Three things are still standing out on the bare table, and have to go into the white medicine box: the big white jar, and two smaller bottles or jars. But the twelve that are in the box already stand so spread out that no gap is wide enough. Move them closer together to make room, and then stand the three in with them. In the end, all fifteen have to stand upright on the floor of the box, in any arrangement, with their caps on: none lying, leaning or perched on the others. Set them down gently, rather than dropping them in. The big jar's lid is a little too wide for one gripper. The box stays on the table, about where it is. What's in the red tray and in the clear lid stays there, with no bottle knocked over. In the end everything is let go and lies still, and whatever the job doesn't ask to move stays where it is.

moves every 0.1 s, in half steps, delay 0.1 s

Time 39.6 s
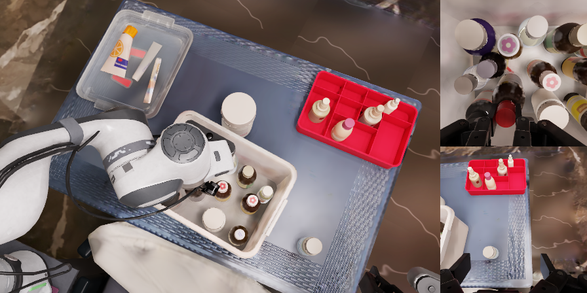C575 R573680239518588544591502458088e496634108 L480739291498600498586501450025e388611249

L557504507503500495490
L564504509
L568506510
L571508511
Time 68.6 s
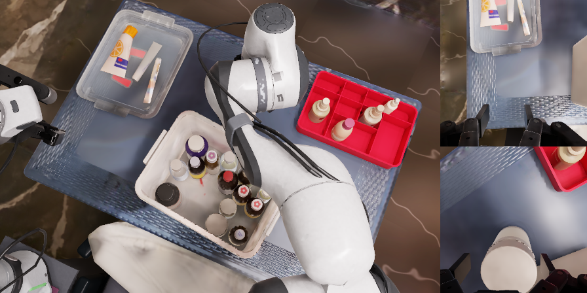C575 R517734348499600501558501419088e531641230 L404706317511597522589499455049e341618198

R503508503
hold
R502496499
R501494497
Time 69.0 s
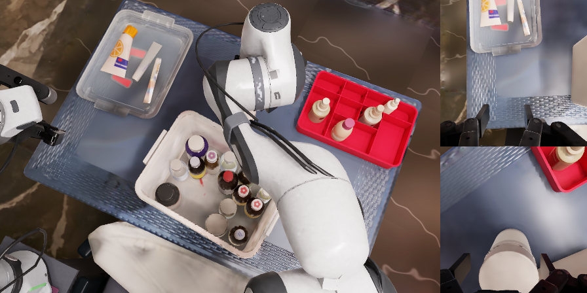C575 R517737348501600500557499418088e530644231 L404706317511597522589499455049e341618198

R499496496
R499498496
R498498494
R498498494
R498498494
R498498494
R498498494
R498498494
R498498494
R499498496
R499500496
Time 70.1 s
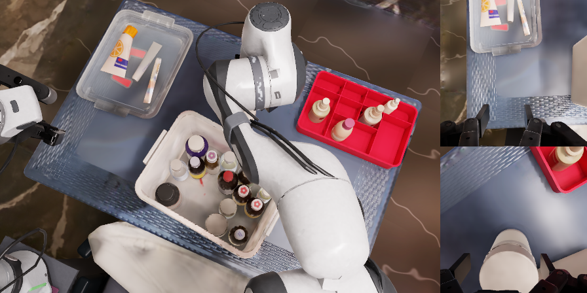C575 R517736348501600500557499418088e530643231 L404706317511597522589499455049e341618198

hold
hold
hold
hold
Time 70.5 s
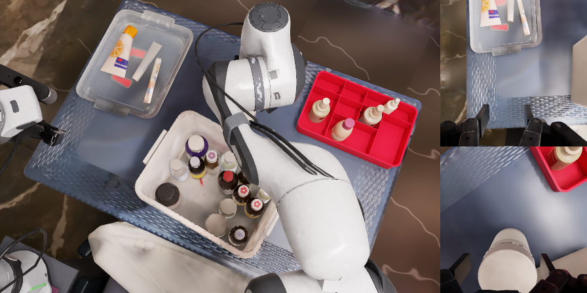C575 R517736348501600499557499418088e530643231 L404706317511597522589499455049e341618198

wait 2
R499516504
R498532507
R496546506
R496554508
R499558511
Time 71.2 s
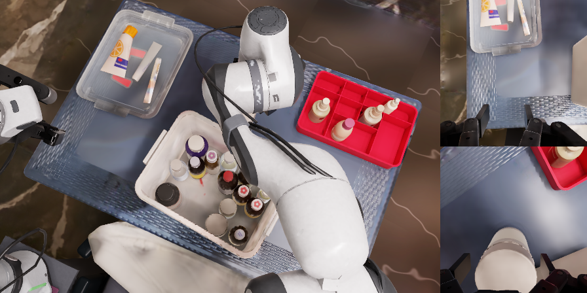C575 R517739347501600499558499418088e530643231 L404706317511597522589499455049e341618198

R500556513
R502552512
R500550515
R496544508
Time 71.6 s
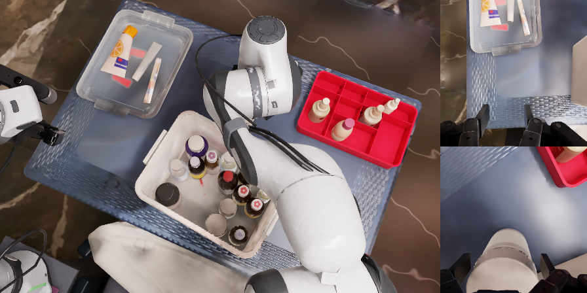C575 R516746346500600499558499418088e530645232 L404706317511597522589499455049e341618198

R490538501
R484530497
R480522496
R482514495
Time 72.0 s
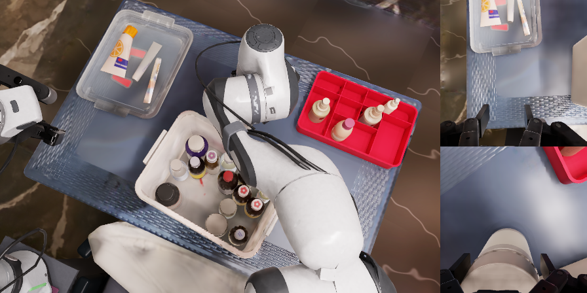C575 R515750345499600499558499419088e530645232 L404706317511597522589499455049e341618198

R484508495
R488506495
R492504496
R497504499
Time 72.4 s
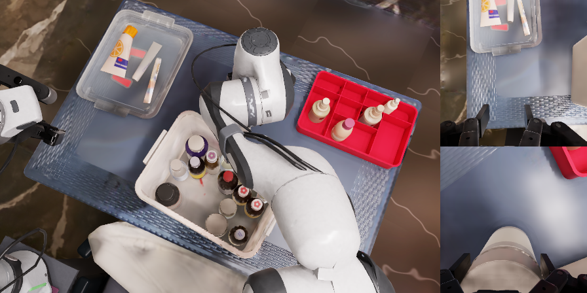C575 R513751345499600499558500419088e530645232 L404706317511597522589499455049e341618198

hold
hold
hold
R500502500501502497460
R500502500501502497460
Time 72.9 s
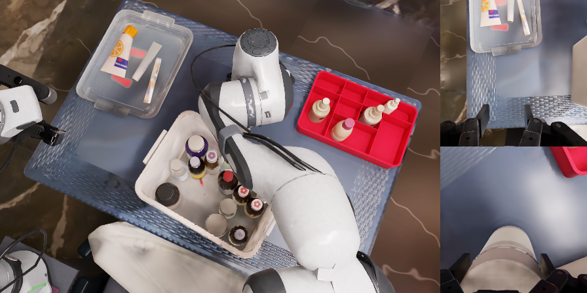C575 R513751344499600500557500418088e530645232 L404706317511597522589499455049e341618198

R500502500501500497460
R501502502499500498460
R503504501499500498460
R503504501
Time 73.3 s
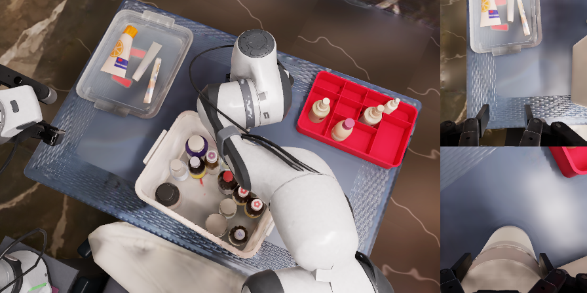C575 R512751344500600500557500418086e529644232 L404706317511597522589499455049e341618198

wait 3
R503492501
R501482502
R501462502
R501442502
R501404502500504500490
R501368502500510500490
R498334501501516502490
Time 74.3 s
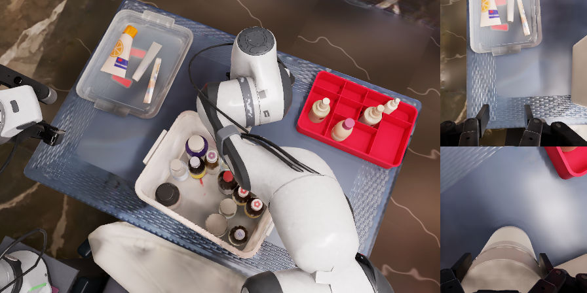C575 R513748344501600500556499417086e529643231 L404706317511597522589499455049e341618198

R494316500499518504490
R489356497500514506490
R486358496498516507490
R484360497498518507490
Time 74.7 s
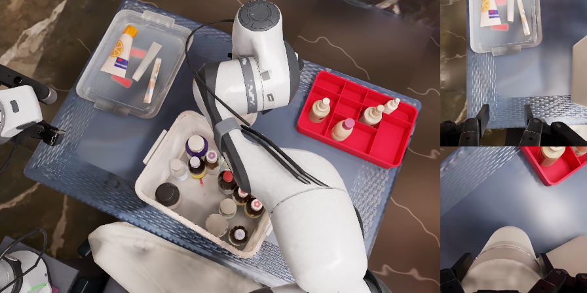C575 R515727345504600501550499413086e527637227 L404706317511597522589499455049e341618198

R483344499499520509490
R482328502499522509490
R479332492499522511490
R474344483501522510490
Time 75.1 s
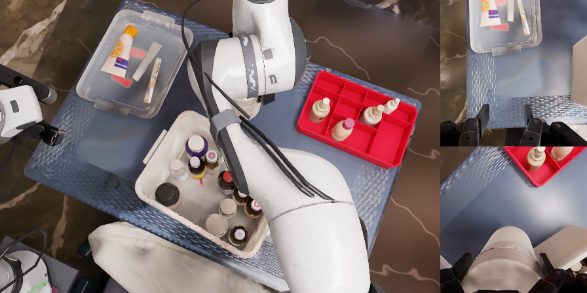C575 R515708344505600500540498409086e526635225 L404706317511597522589499455049e341618198

R464386461501520510490
R458420440499518511490
R451458419499516509490
R452484404497516509490
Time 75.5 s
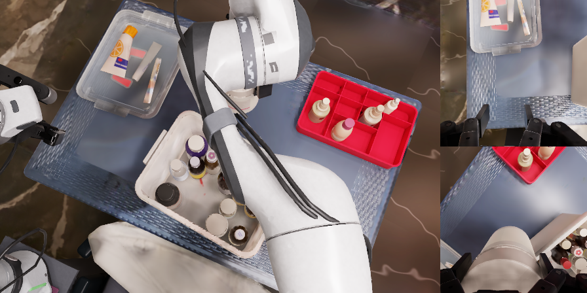C575 R512693341504600501530500405086e524631221 L404706317511597522589499455049e341618198

R452498398499514509490
R454504397501514508490
R455506395502514508490
R454504395504514507490
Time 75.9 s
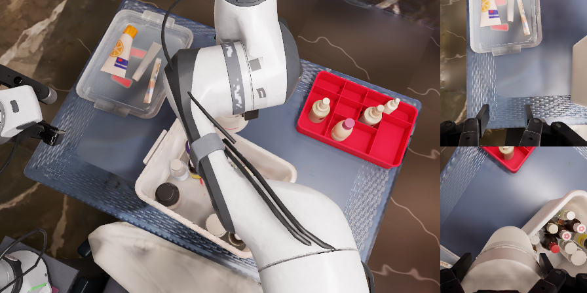C575 R507695329504600498523497403086e523622211 L404706317511597522589499455049e341618198

R454502395504514507490
R452500396505514509490
R450500398505514509490
R449498401507514508490
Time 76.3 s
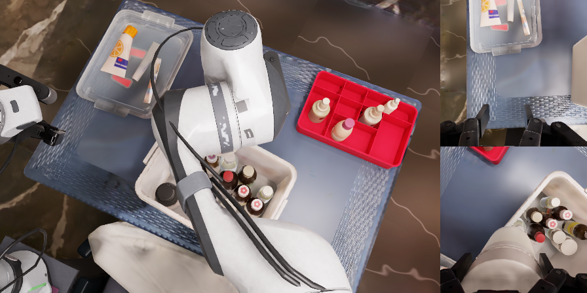C575 R502699315504600497516497401086e521615200 L404706317511597522589499455049e341618198

R448498403507512508490
R446498404507512508490
R447500408507512508490
R450500417507512508490
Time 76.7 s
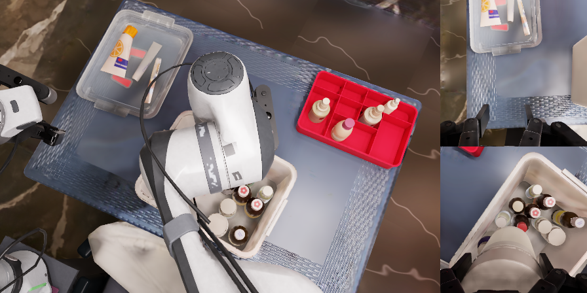C575 R497703302504600498509497400086e520611188 L404706317511597522589499455049e341618198

R456496434506510506490
R461496450504508507490
R462496462505508509490
R464496472505506509490
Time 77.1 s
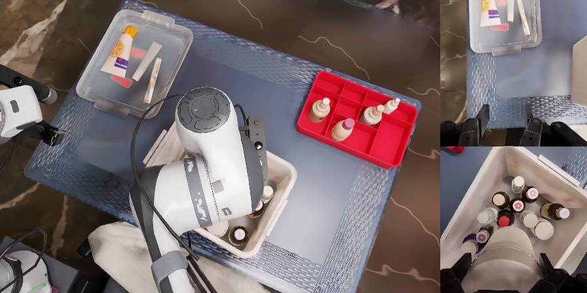C575 R494706292504600498504497400086e518608180 L404706317511597522589499455049e341618198

R466494479505506509490
R465490484505504509490
R468484491507502508490
R468484493507502508490
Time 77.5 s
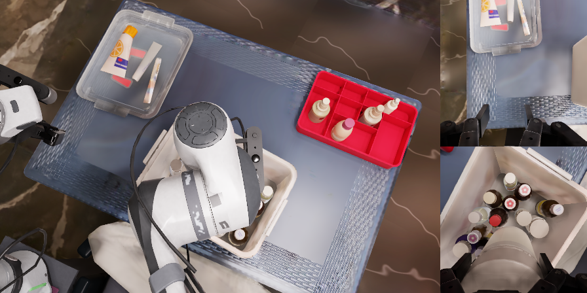C575 R493709288504600497501497400086e518608177 L404706317511597522589499455049e341618198

R467486494505502509490
R466488492505502509490
R467488494505500509490
R468484498505500509490
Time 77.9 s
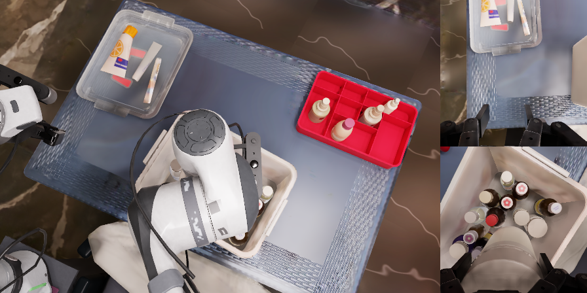C575 R492710286504600498500498400086e518608176 L404706317511597522589499455049e341618198

R468478500505500509490
R470476503505500509490
R470474505505500509490
R470474505505500509490
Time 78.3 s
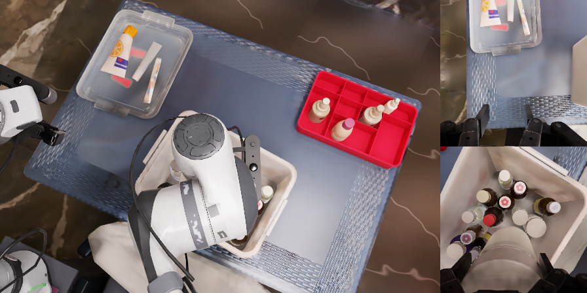C575 R492711285504600498499498400086e518608175 L404706317511597522589499455049e341618198

R470474505505498509490
R477476505504498507490
R485482505504498505490
R496490506
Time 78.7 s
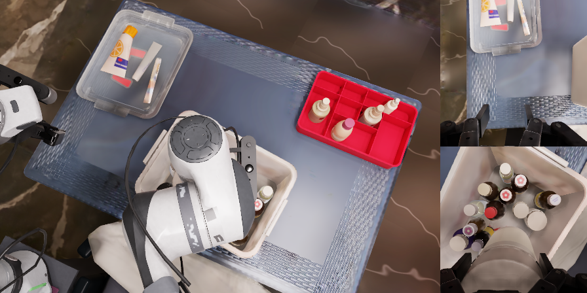C575 R489709285501600500499500400086e517607174 L404706317511597522589499455049e341618198

R502498506
R506502504
R504504505
R501504504
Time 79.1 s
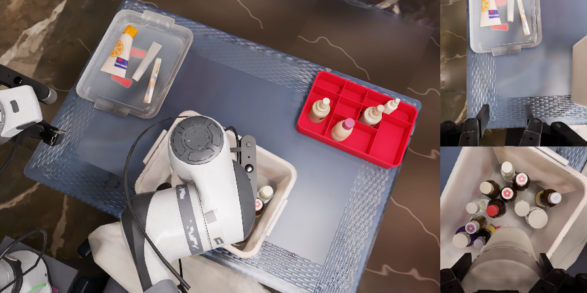C575 R488708286500600500499500400086e517607173 L404706317511597522589499455049e341618198

R499504503
R496504501
R496504501
R497504503
hold
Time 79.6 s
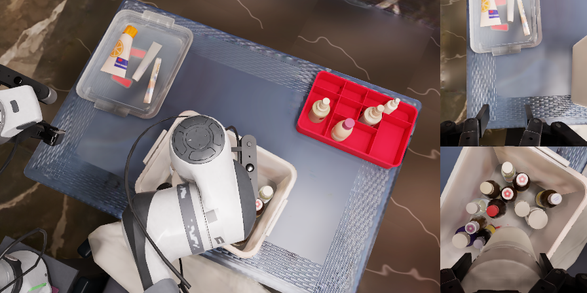C575 R489708286500600500500500400086e517607173 L404706317511597522589499455049e341618198

hold
hold
hold
hold
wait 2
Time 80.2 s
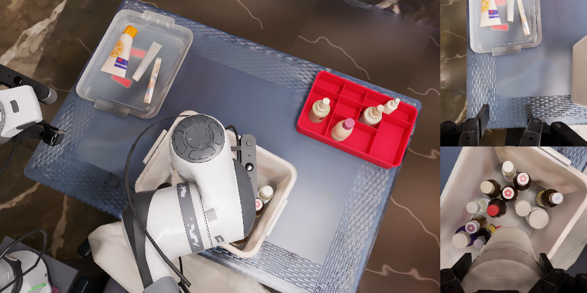C575 R488708286500600500500500400086e517607174 L404706317511597522589499455049e341618198

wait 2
R502508499
R501516502
R501530504
R501544504
R503554503
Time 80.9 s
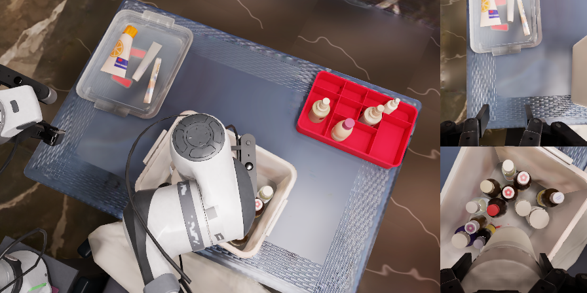C575 R488710287500600500500500400086e517608175 L404706317511597522589499455049e341618198

R504560499
R505560496
R506560494
R506558494
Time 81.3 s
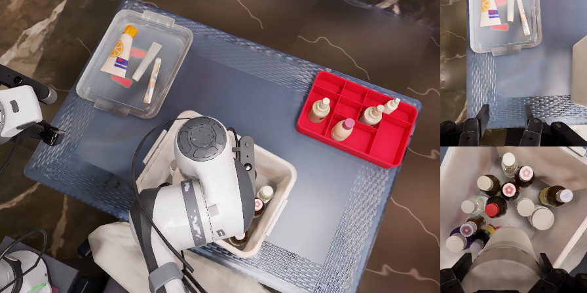C575 R488718288498600499500499400086e518608179 L404706317511597522589499455049e341618198

R506556494
R506556494503500495490
R508556493502500493490
R508558493502500493490
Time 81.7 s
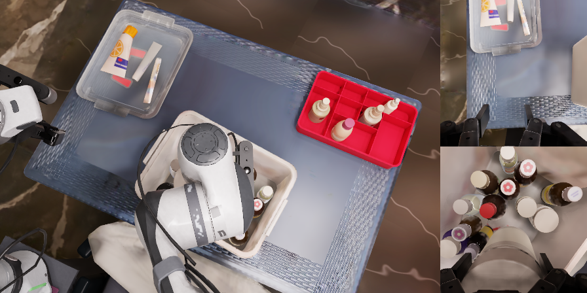C575 R487726288497600499500499400086e518609183 L404706317511597522589499455049e341618198

R508558493504500492490
R508558493504500492490
R508558493504500492490
R508558493502500493490
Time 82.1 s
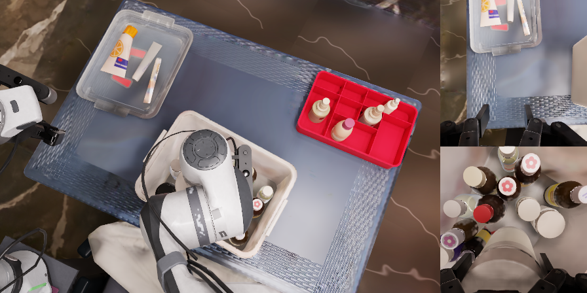C575 R487734288498600499500499400086e518610187 L404706317511597522589499455049e341618198

R508558493502500493490
R506556494503500495490
R506550494503500495490
R508542493503502495490
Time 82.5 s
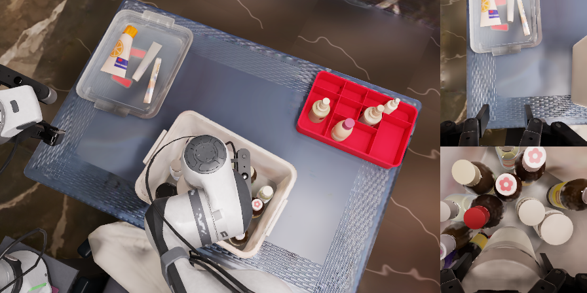C575 R487742288498600499500499400086e518612191 L404706317511597522589499455049e341618198

R510534491504502492490
R510528491504500492490
R511524490504500492490
R510520491503500495490
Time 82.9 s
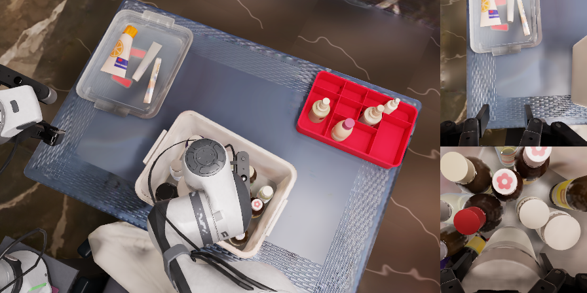C575 R487747288498600499500499400086e519613195 L404706317511597522589499455049e341618198

R511520488503500495490
R511520488503500495490
R512520486502500493490
R513514487504500492490
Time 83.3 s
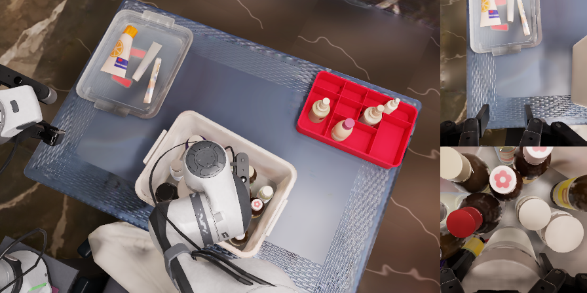C575 R487749287497600499500499400086e519613196 L404706317511597522589499455049e341618198

R513510489504500492490
R511506490504500494490
R511504490503500495490
R511504490503500495490
